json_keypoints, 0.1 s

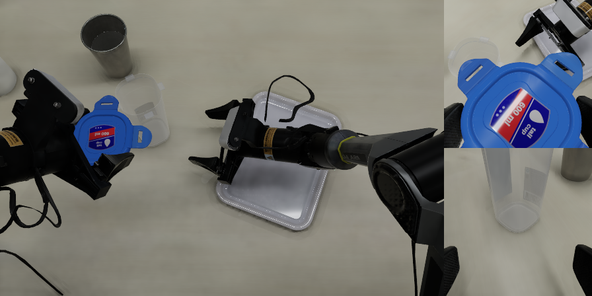R 335 33 65, 24 87 -44, 96 -27 0, 91. L 251 165 261, 48 -45 -75, -68 -74 1, 88. Camera 46 -7 782, 35 1 -94, 3 -100 0
{"right": {"points": [306.2, -70.9, 117.2, 281.4, 47.9, 64.8, 388.5, 18.0, 64.3]}, "left": {"points": [193.2, 218.6, 351.8, 214.1, 125.1, 261.7, 287.1, 204.3, 260.8]}}

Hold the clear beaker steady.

{"right": {"points": [314.1, -38.5, 106.6, 292.1, 80.5, 54.6, 396.3, 49.9, 53.9]}, "left": {"points": [193.3, 218.6, 351.8, 216.0, 127.2, 261.7, 285.3, 202.3, 260.9]}}
